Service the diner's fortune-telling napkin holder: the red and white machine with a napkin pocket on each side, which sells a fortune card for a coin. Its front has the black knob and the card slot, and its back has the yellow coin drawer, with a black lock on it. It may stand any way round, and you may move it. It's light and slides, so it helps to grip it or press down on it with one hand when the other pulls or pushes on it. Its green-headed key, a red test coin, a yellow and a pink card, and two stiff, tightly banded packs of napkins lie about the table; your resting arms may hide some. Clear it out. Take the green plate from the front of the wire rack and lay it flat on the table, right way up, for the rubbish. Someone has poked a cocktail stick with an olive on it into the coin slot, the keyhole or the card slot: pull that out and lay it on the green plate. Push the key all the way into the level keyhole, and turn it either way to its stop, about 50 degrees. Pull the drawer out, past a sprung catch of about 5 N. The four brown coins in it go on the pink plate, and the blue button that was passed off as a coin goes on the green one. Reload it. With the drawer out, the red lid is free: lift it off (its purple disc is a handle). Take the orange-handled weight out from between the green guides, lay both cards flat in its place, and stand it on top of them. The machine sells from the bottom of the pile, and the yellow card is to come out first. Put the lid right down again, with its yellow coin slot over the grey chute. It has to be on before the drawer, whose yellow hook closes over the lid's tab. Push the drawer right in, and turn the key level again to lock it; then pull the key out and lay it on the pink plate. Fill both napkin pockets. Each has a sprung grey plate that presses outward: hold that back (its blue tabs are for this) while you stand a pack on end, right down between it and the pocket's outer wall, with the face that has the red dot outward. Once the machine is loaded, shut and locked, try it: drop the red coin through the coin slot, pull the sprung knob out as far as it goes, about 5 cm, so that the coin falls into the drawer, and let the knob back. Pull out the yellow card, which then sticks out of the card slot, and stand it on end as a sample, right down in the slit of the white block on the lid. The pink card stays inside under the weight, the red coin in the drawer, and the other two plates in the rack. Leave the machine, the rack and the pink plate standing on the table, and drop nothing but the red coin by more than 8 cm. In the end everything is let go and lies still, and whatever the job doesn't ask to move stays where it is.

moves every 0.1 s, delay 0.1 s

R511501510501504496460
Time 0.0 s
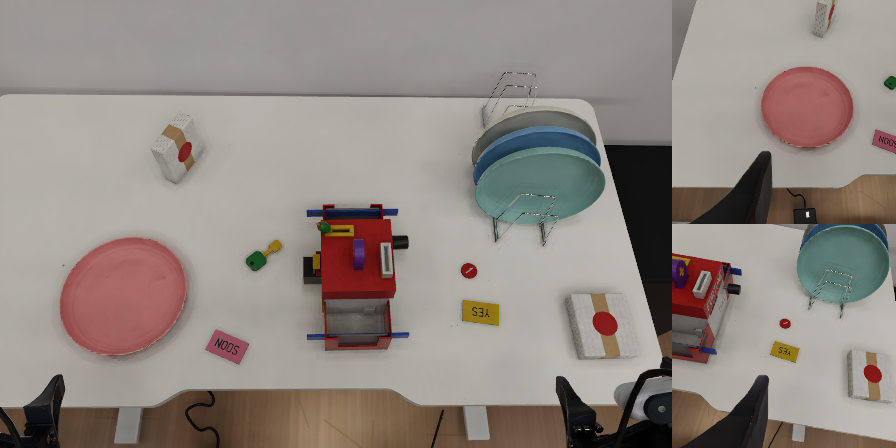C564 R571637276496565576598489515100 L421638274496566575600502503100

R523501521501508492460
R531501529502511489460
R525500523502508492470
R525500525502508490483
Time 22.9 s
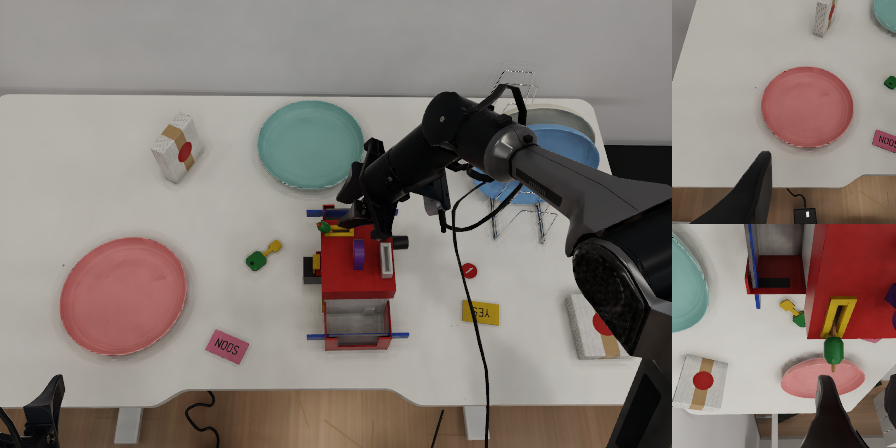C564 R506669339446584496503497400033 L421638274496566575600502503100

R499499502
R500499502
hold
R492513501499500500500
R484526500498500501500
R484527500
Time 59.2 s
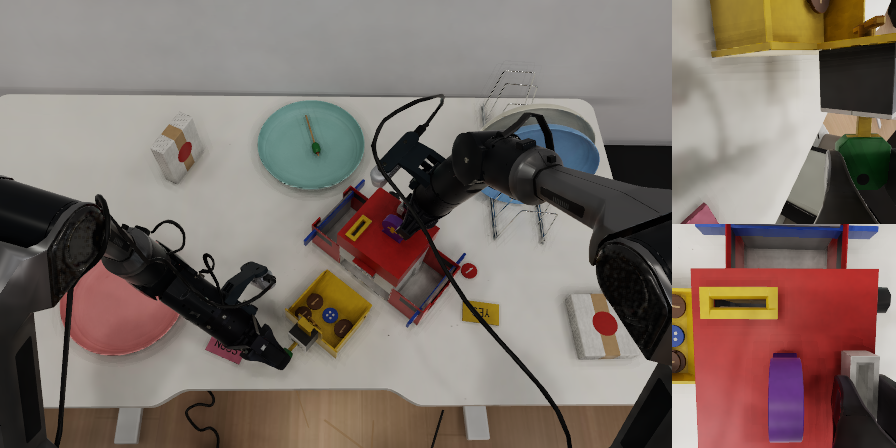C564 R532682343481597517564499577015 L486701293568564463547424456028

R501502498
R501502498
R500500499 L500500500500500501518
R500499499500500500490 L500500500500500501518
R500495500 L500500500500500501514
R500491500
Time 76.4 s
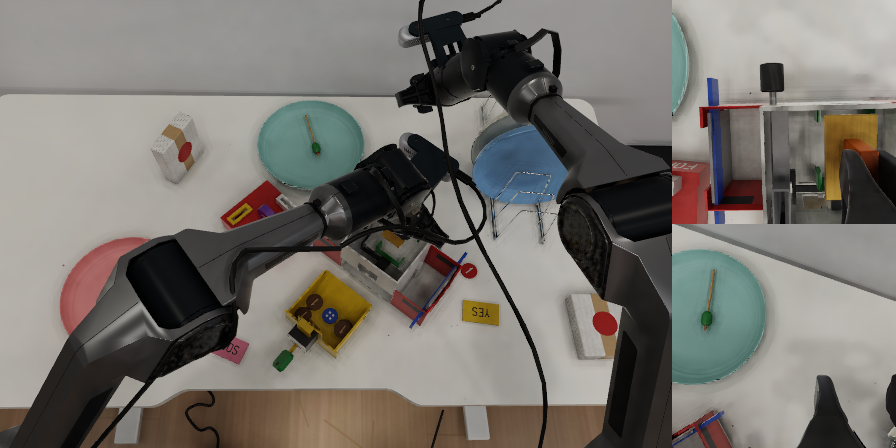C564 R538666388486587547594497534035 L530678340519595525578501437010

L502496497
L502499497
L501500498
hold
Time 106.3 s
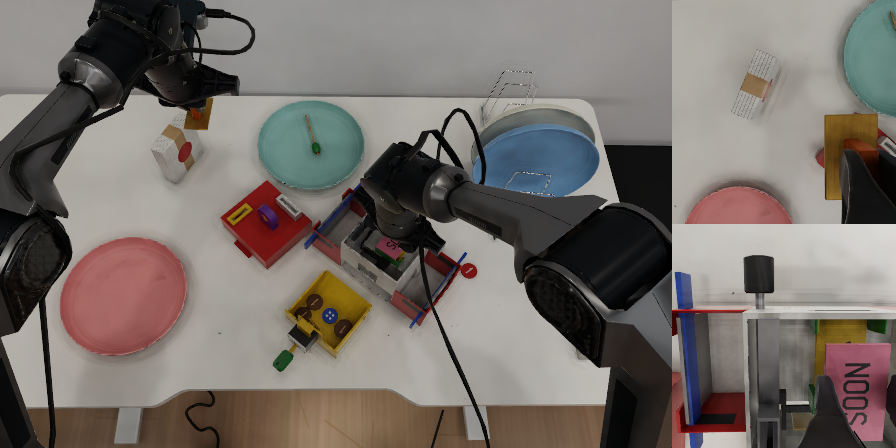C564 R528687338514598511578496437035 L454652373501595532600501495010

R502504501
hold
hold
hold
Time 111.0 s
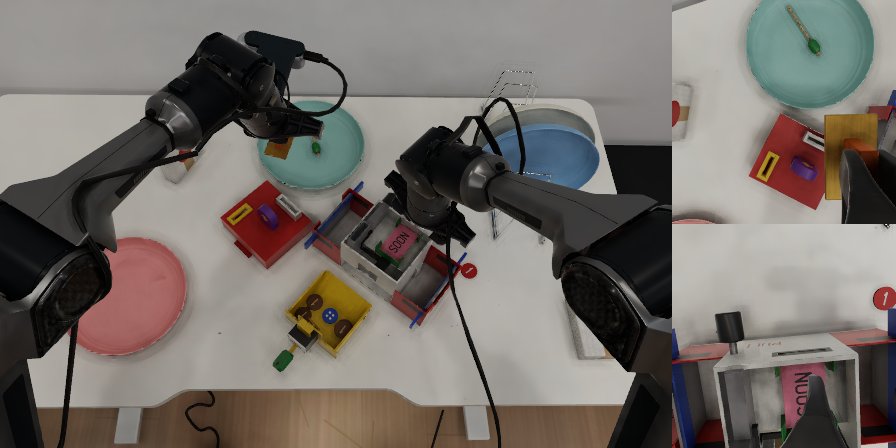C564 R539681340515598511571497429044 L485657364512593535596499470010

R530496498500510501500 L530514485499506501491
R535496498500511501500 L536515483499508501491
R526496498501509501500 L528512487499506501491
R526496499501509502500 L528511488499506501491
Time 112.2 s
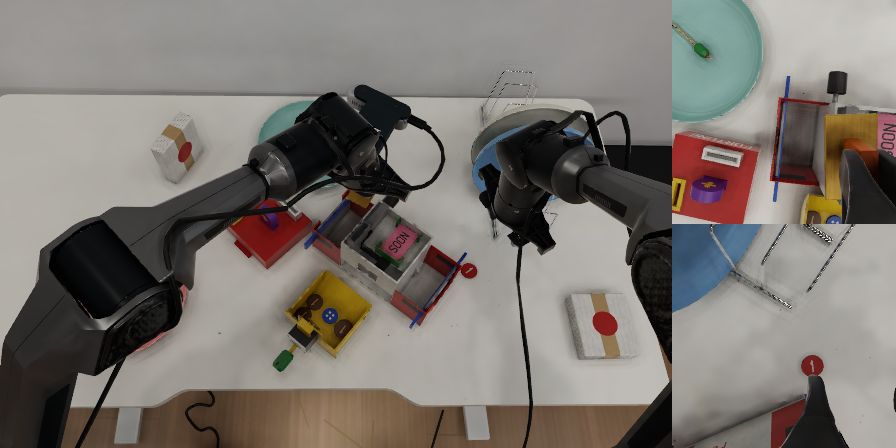C564 R570681339519598504545495411044 L516665349520593530585499448010

R502496499 L525519483500506500491
R499497500 L529523481500507500491
R499497499 L522520484500505501491
R499497499 L516522487500504501491
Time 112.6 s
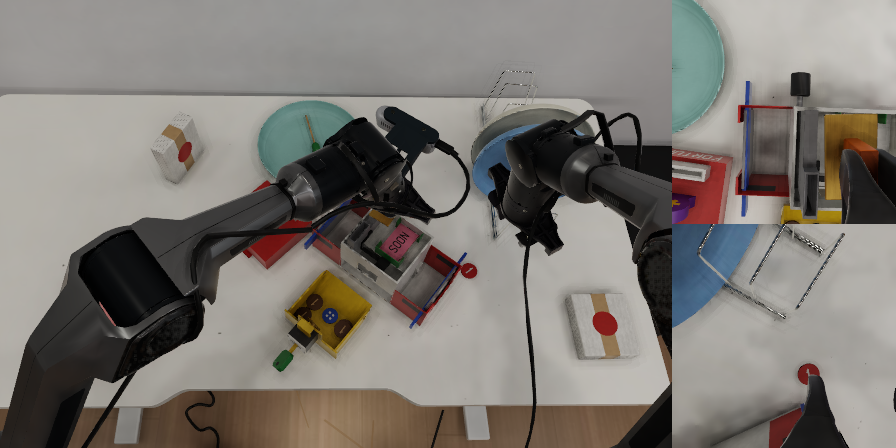C564 R572681339519598504543496410044 L525670344523593529581498442010

R499497499 L512521491
L510521492500502501491
L508521492
L504517493
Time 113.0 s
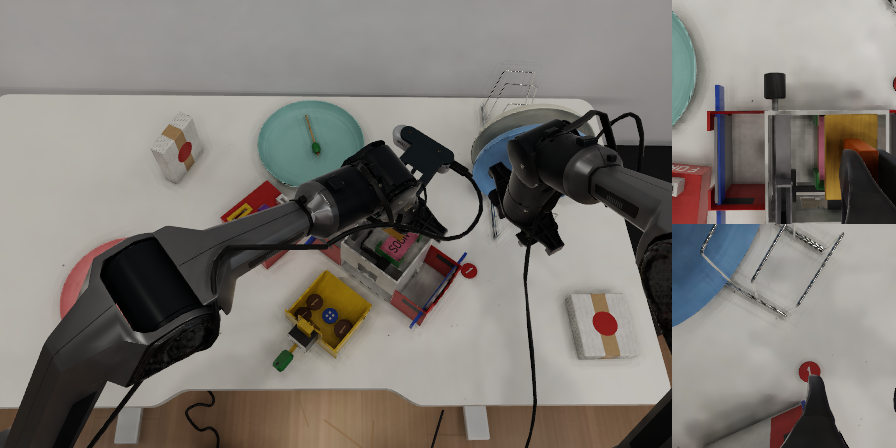C564 R572680338518598505543497410044 L530675340524593528579499438010

L501516496
L499515498
L498516500
L498517500
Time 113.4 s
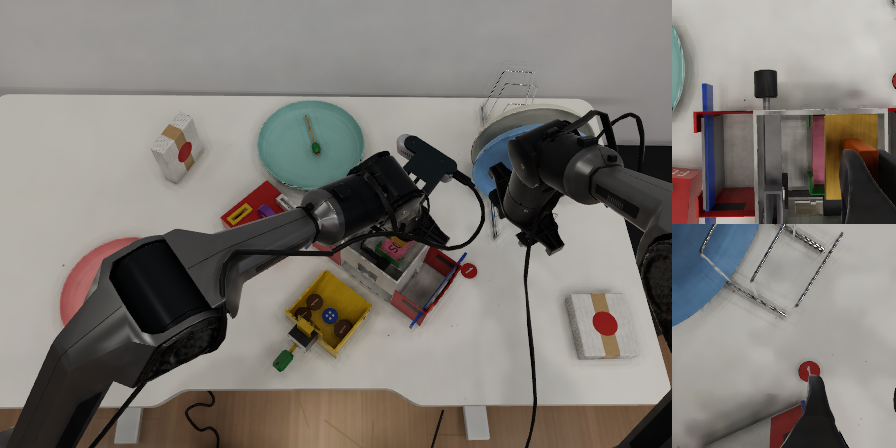C564 R572680338518598505543497410044 L531678340524593528578499438010

L498517500
L497516500
L497513500
L497510500
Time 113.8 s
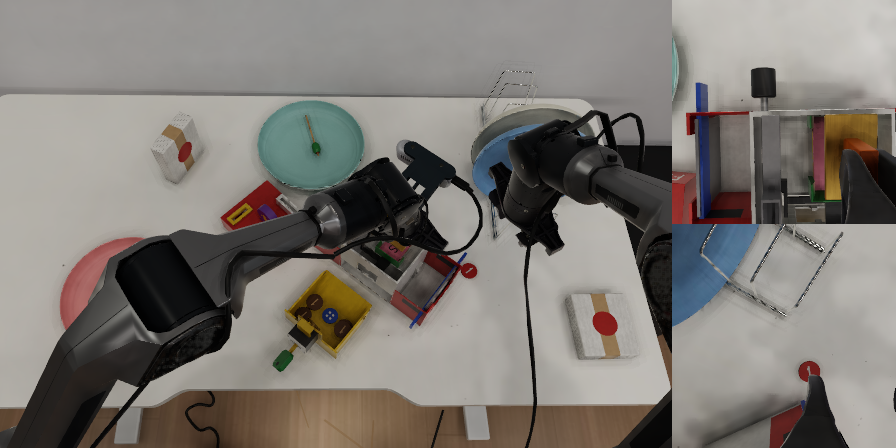C564 R572680338518598505543497410044 L531681340524593528578499438010

L497508500
L496508500
L496508500
L497507500
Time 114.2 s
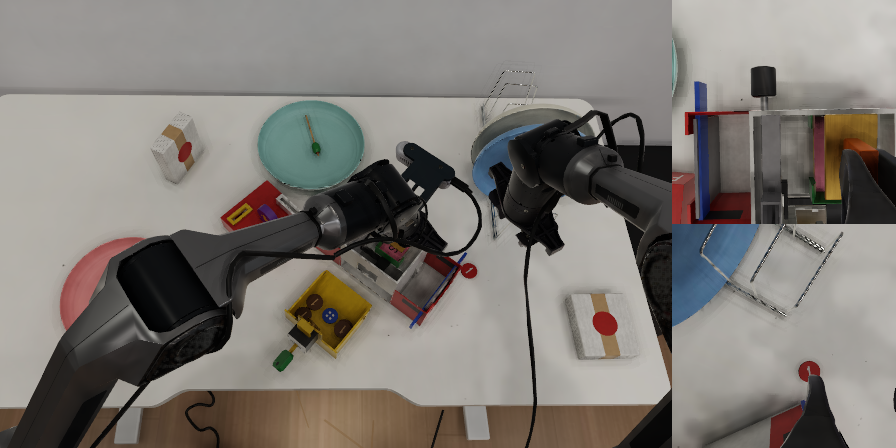C564 R572680338518598505543497410044 L531682340524593528578499438010

L498504501
L499501501
hold
hold
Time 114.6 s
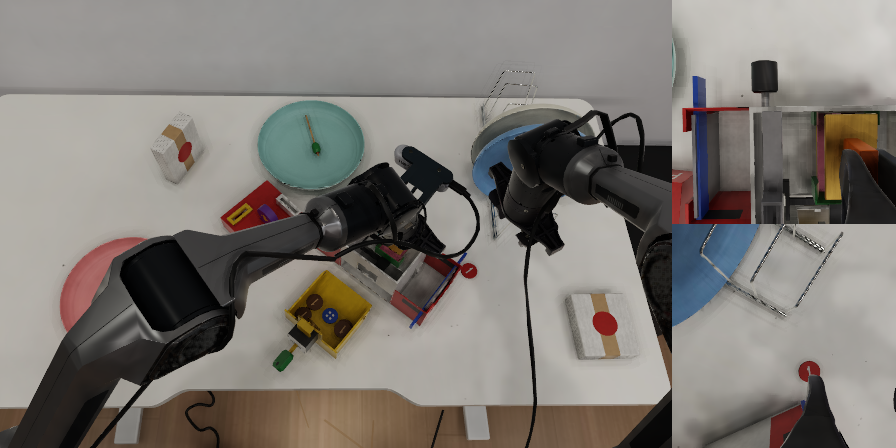C564 R572680338518598505543497410044 L530683339523593528579499438010

hold
L500500500500501501491
L501501498499501502491
L501504498
L501506498
L501504498
L501504500
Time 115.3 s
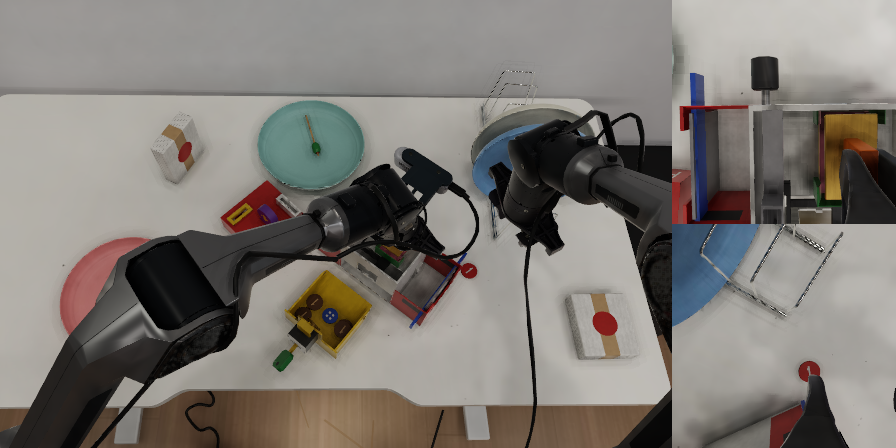C564 R572680338518598505543497410044 L530685339521594527579500438010

L501505501
L501505501
L501505501
L501506501
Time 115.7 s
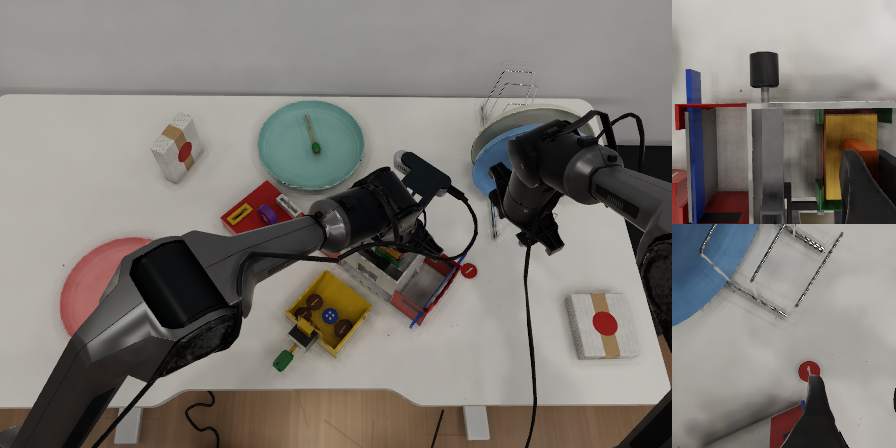C564 R572680338518598505543497410044 L530687339521594526579500438010

L501506500
L500505500
L500503499
hold
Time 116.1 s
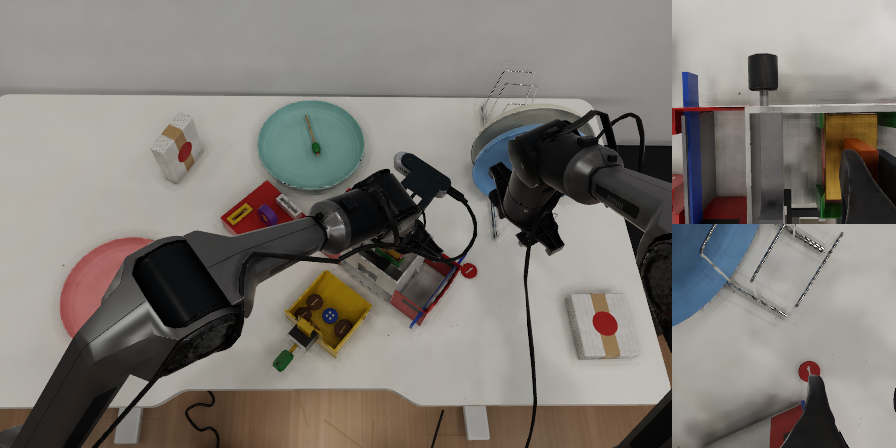C564 R572680338518598505543497410044 L530688339521594527579500438010

hold
L501494499
L501487498
L501480498
L501474498
L501480498
L502489498
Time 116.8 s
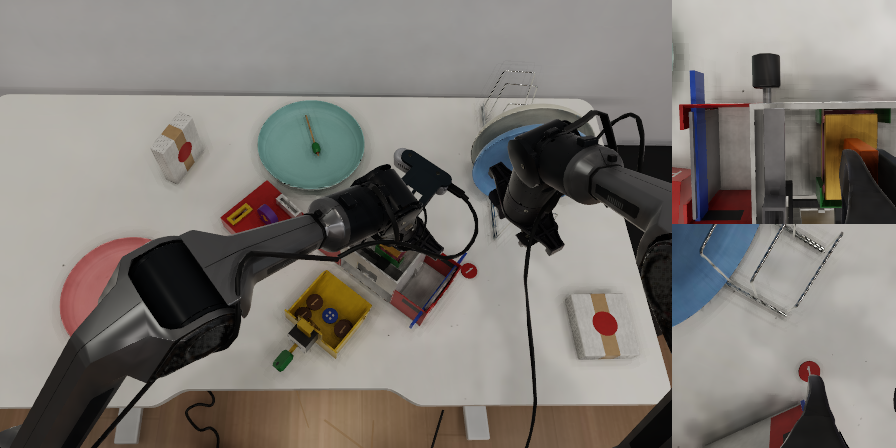C564 R572680338518598505543497410044 L530685339521594527579500438010

L503497498
L503498498
L503497498
L503498498
L503498498
L503498498
L503498498
L503498498
L502498498
L502498498
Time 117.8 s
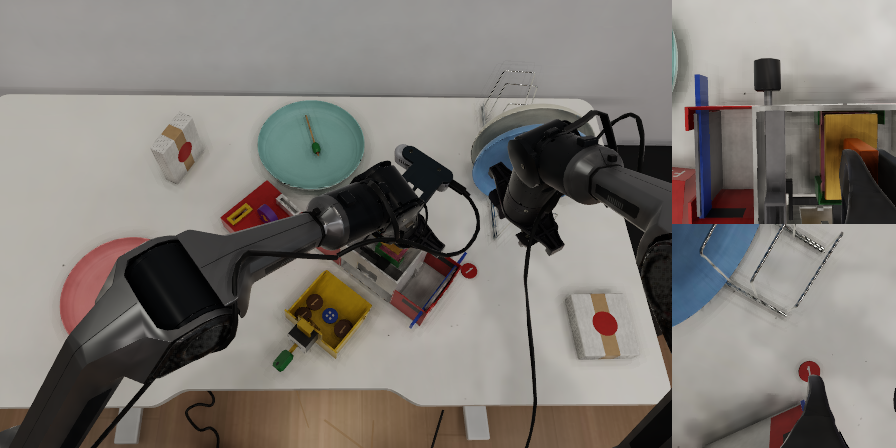C564 R572680338518598505543497410044 L530684340521594527579500438010

L501499498
hold
hold
hold
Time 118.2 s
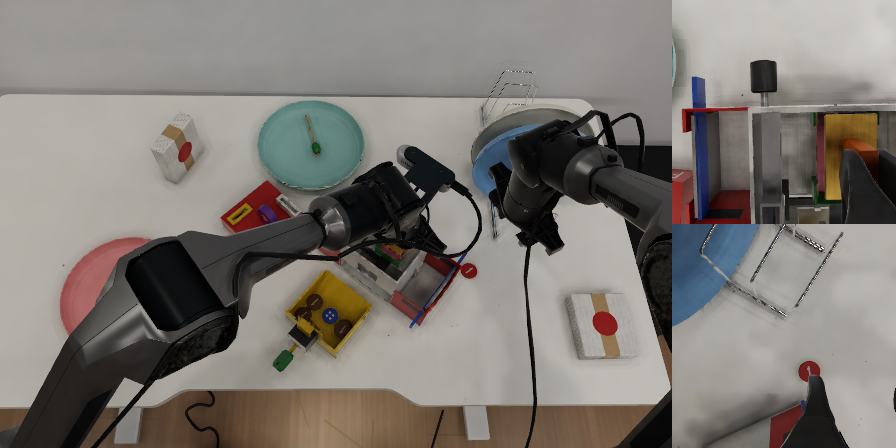C564 R572680338518598505543497410044 L530683339521594527578500438010

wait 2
L499501500500500502491
L499504500
L500506500
L500507501
L499508502
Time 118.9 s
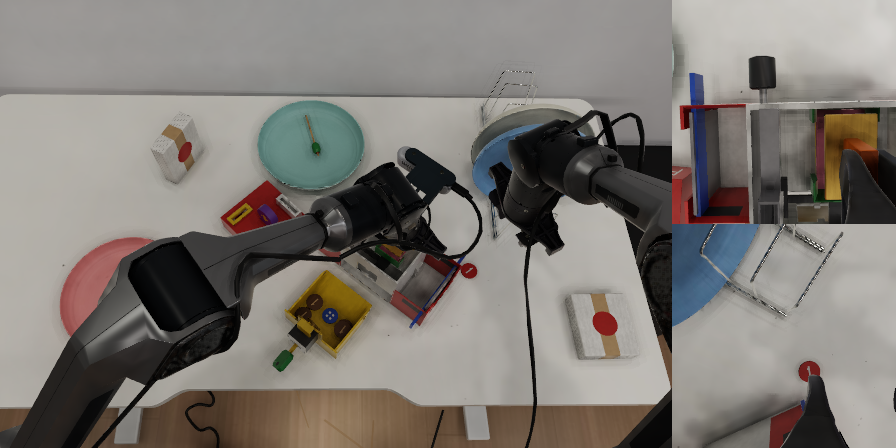C564 R572680338518598505543497410044 L530684339520594526578501438010

L499508503
L499507504501499500491
L499509504
L499511504
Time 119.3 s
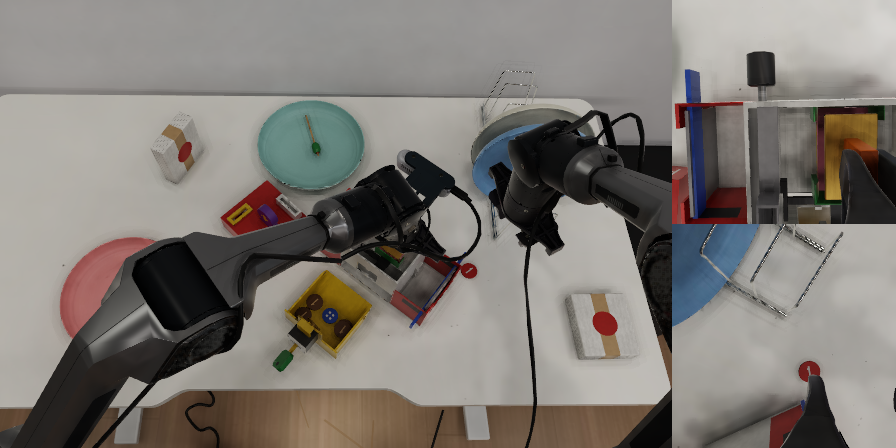C564 R572680338518598505543497410044 L530686338519595526578501438010

L499509504
L499508503
L498506503
L498505503
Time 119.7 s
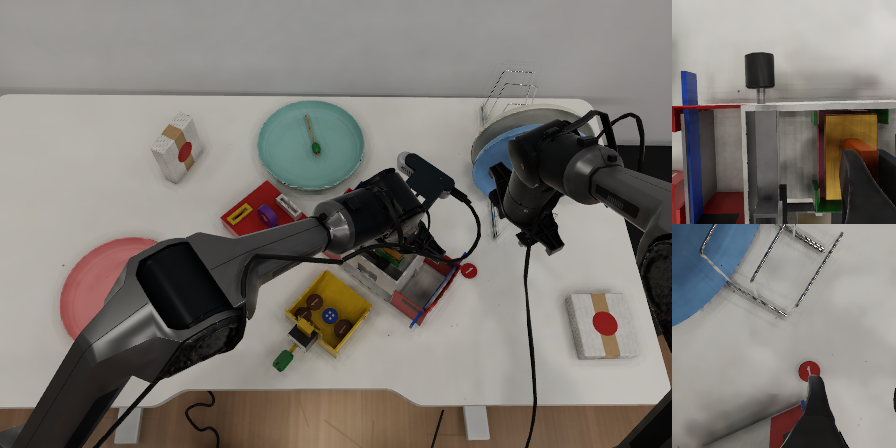C564 R572680338518598505543497410044 L530687339520595526578501438010

L498504503
L498504503
L498504502
L498503502
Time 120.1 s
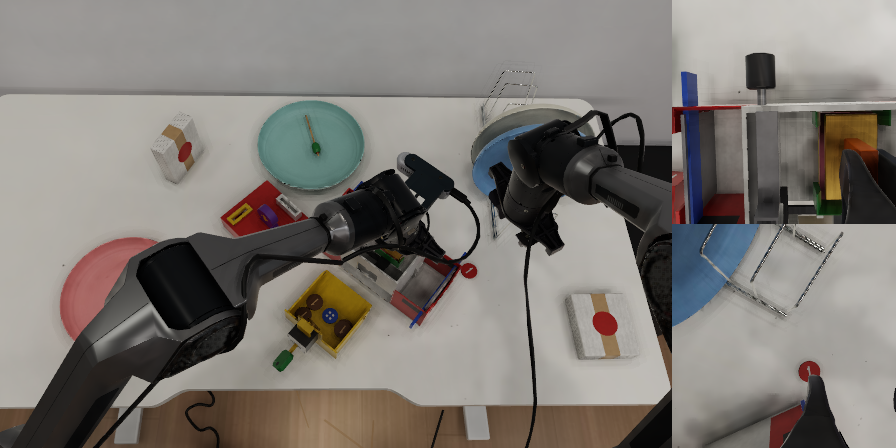C564 R572680338518598505543497410044 L530688339520594527578501438010

L499502501
L499501501
L499501501
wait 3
L499501500499500500517
L499501500499500500517
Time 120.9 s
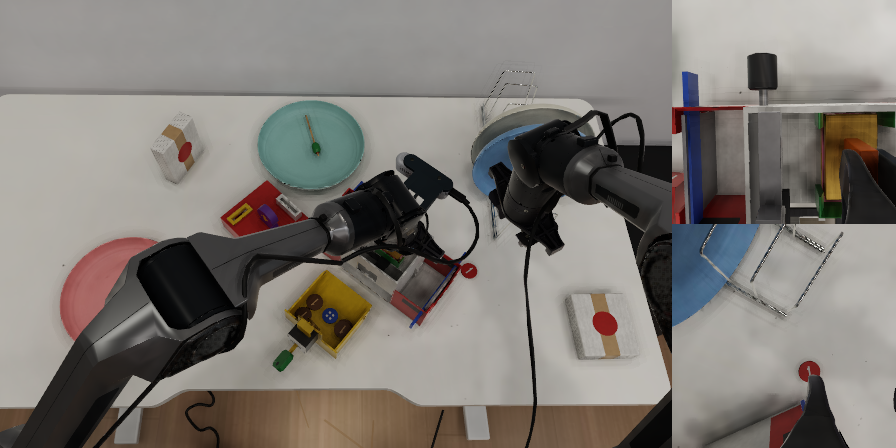C564 R572680338518598505543497410044 L530688339520594527579501438012

L499500500500500500513
hold
L501499498
L502499499
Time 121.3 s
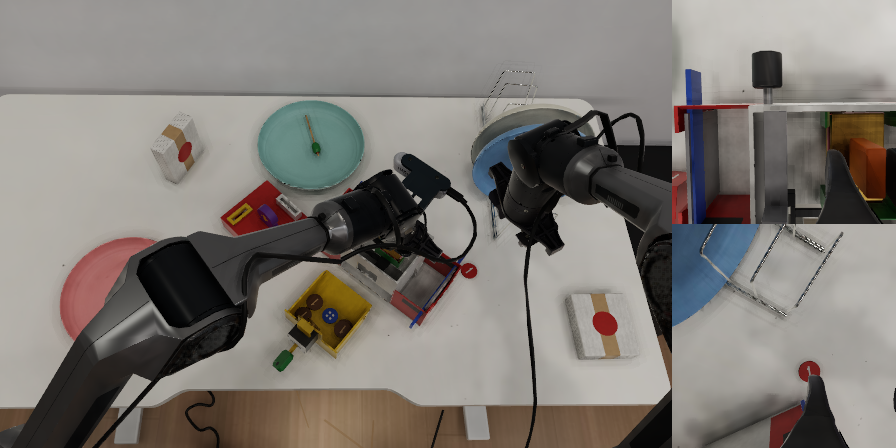C564 R572680338518598505543497410044 L529689340519594527579502439027

L502498499
L502498499
L502498499
L501484497
L500469495
L499462494
L491460489
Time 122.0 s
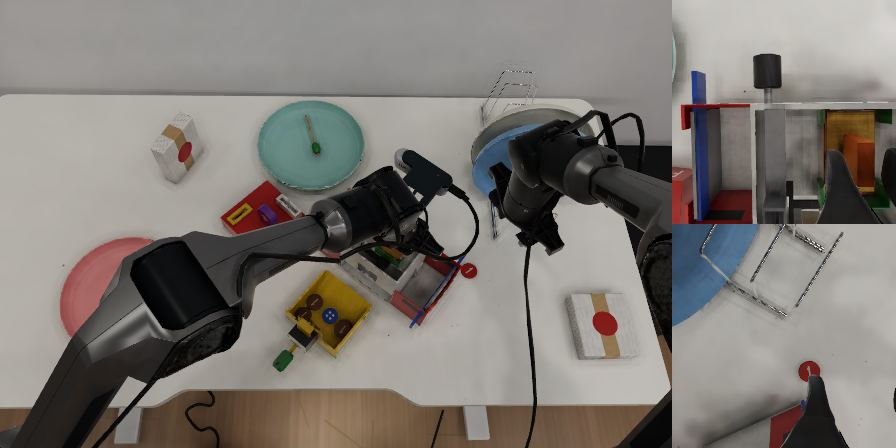C564 R572680338518598505543497410044 L529684339520594527579502439027

L485462484
L483470483
R493500504500495500500 L477479479
R485500508500490501500 L471485475
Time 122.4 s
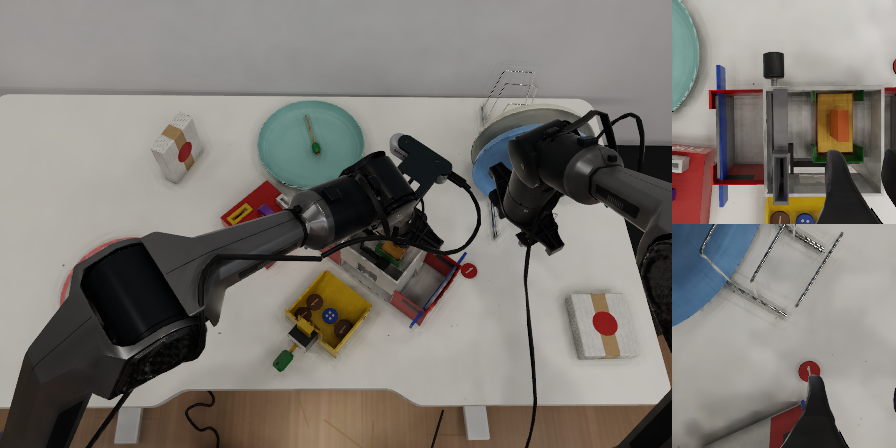C564 R572680338518598505543497410044 L526672336521594528579501438027

R478500512500486501500 L468486472498501501500
R481500510500488501500 L479488481
R480502510500488500500 L480487482
R479503510500487500500 L477486479
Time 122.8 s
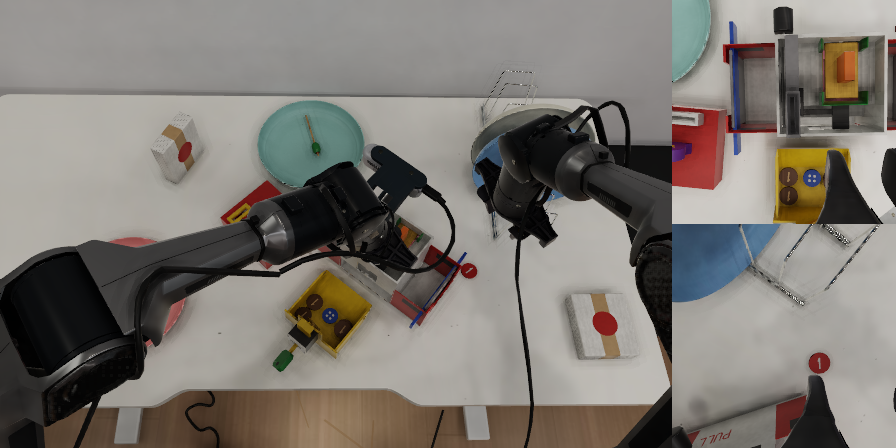C564 R567679341516598508554498416044 L515667327519594527578502438027

R476503513500485500500 L472485474
R481503510500488500500 L480488481
R481503510500488500500 L479488481
R479503511499487500500 L476486479
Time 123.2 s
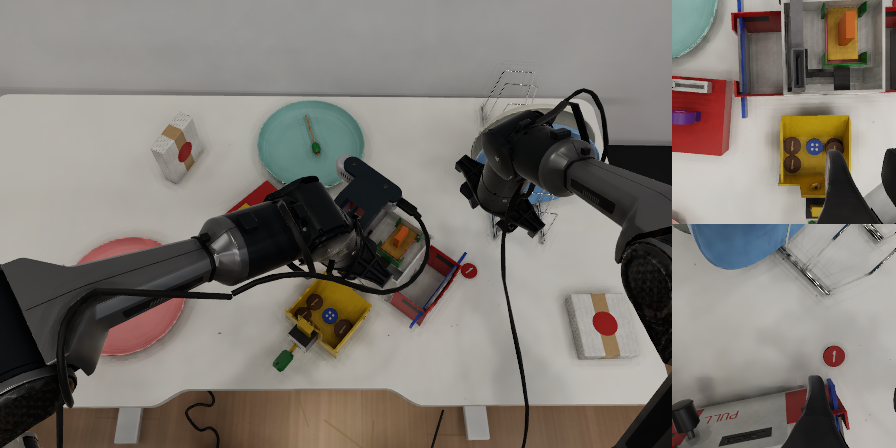C564 R562679344515598510564498424044 L508663321520594526578501437027

R475502513499485500500 L471484475
R481502509499488500500 L479488482
R481503508499488500500 L478489482
R479503509499487500500 L473488479
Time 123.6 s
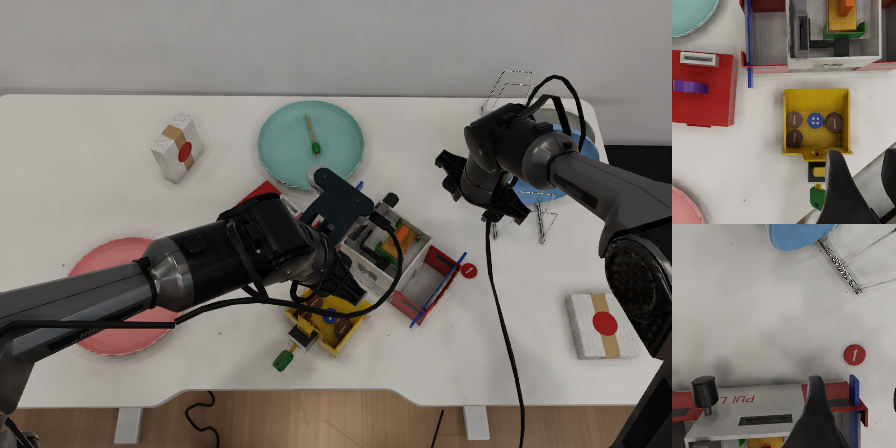C564 R555679348512598513575499434044 L500658313521594527578500437027

R476503511499485500500 L468486475499499502500
R481503508499488500500 L475490481
R481503507499488500500 L474491480499499503500
R479504507499487499500 L471489477
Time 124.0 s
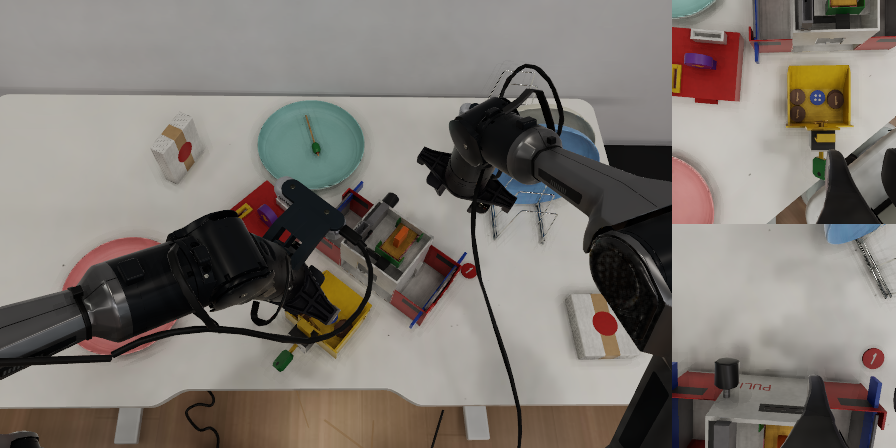C564 R549679351510598515584500445044 L492653307522594527578500438027

R476503508499485499500 L466487474
R481503505499488500500 L473491481
R477504506499485500500 L484497489
R470505509499482500500 L492500495
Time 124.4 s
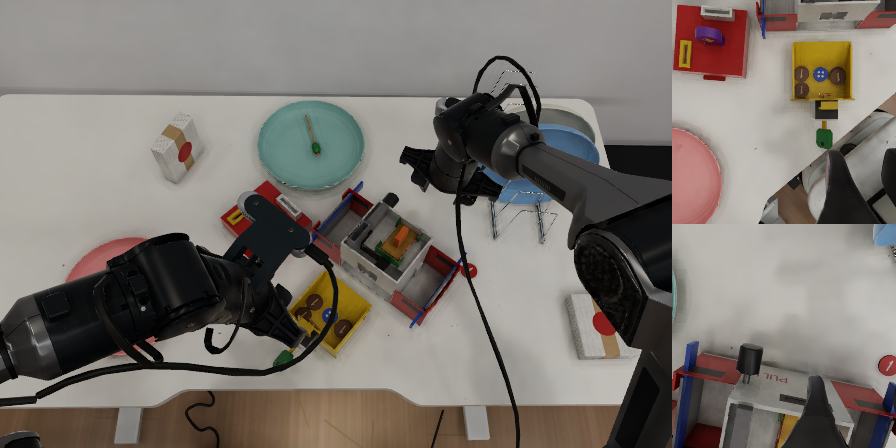C564 R544679353508598516590500456044 L485649301522594527578500438027

R463505510499477499500 L495501497
R460506509500476499500 L496501498
R460506507500475499500 L496502498
R460507506500476500500 L496502499
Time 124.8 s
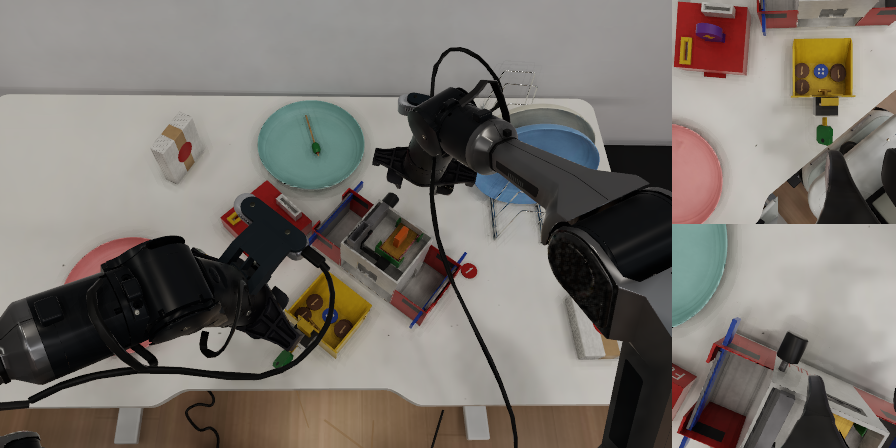C564 R531680356503598519598500482044 L484649300521594527578500438027

R459508504500475500500 L496501499
R459508503500475499500 L497501499
R458509501501475499500
R458510500501476499500
